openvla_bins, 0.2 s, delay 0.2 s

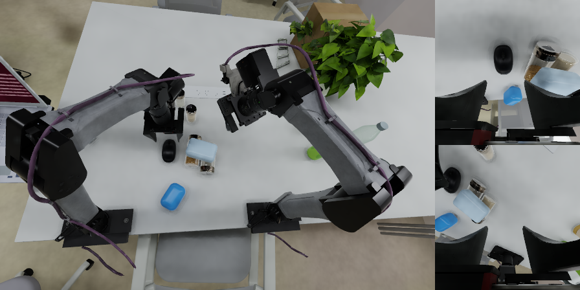R 64 -76 578, -36 0 93, 83 -46 32, 75. L -184 -26 643, -7 34 94, 100 0 8, 79. Camera 707, 14 -36 -92

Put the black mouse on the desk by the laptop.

128 128 128 128 128 128 218 128 128 127 128 129 127 232
